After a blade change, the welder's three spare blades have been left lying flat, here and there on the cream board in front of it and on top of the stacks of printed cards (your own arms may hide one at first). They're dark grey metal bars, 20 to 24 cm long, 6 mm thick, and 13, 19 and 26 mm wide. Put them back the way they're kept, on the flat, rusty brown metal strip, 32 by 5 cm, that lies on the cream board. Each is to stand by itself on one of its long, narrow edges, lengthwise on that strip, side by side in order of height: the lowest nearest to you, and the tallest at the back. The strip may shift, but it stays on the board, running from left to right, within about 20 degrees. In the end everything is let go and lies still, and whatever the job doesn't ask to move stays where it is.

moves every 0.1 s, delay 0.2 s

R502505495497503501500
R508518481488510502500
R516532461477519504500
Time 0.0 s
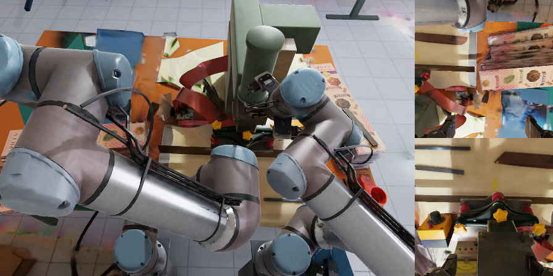C557 R548660377501588547400499503088 L431624352500588547400499501087

R522541443468529504500
R524541433464534504500
R521533438468531503500
R515521454477523502500
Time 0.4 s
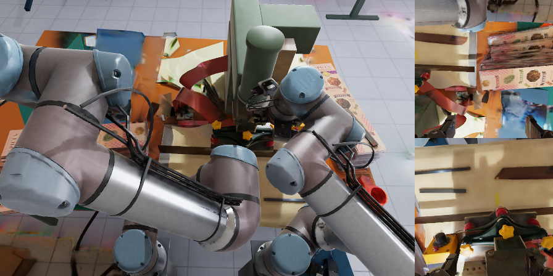C557 R551667369504595532401499516088 L431624352500588547400499501087

R509511471486515501500
R504505484493508501500
R502502493497504501500
R501501497
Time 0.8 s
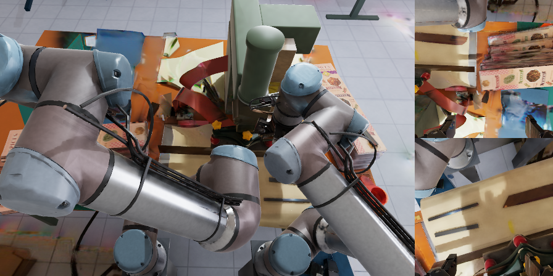C557 R555673358507599510407503536088 L431624352500588547400499501087

hold
hold
hold
R504503503500502499500
